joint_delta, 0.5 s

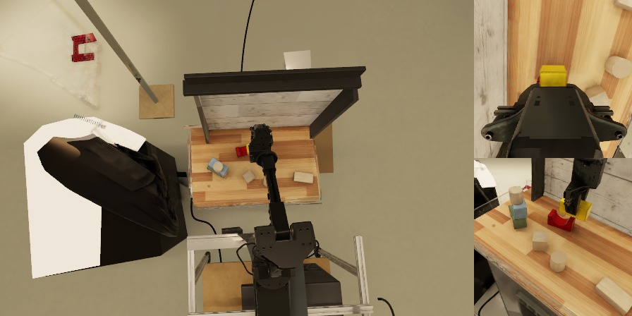R joints 3 16 15 1 58 84, 332 18 79, 0 -1 -100, -99 -13 0, 28. Camera 172 86 910, 16 -1 -99, -5 -100 0

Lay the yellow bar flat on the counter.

R399481579511449602489
